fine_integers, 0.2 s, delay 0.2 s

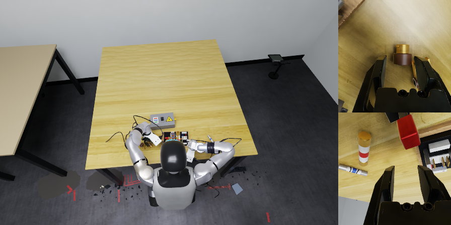R 253 -135 64, 44 -10 -89, 31 95 4, 30. L 277 151 20, -25 -6 -97, -70 71 14, 38. Camera -199 20 1181, 53 -1 -85, -3 -100 -1
25258,-13517,6423,4357,26393,-414,3025,27680,15114,2011,11150,-26621,-662,3833

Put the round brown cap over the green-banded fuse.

24474,-19511,5345,8986,26468,-1572,3036,27457,15272,1733,11165,-26630,-787,1236
